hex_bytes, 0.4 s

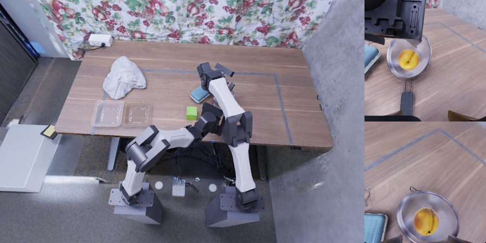R 208 866 638, 59 69 42, 68 -14 -72, 73. L 182 907 499, 58 42 70, 80 -13 -59, 73. Camera 981, 1 87 49, 100 -1 0

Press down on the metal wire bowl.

7EF7F48157ED7F78000417E98028297EE7F480802F
